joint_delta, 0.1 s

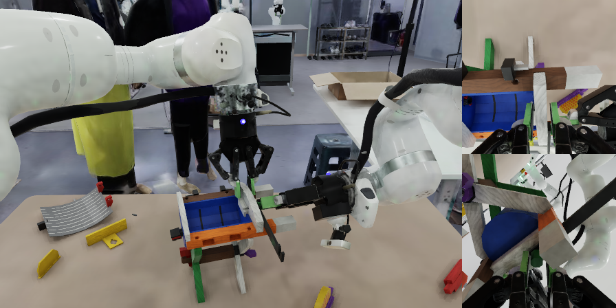R joints 29 20 -24 -119 88 78 82, 479 -72 183, -27 96 -1, -74 -20 65, 25. L joints -28 34 -12 -64 -6 88 -52, 518 -32 188, -25 -8 -96, 28 -96 1, 24. Camera -90 -28 567, 90 3 -44, 3 -100 -2

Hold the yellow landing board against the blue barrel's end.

R499502500502499499501499 L498500501507503495499505
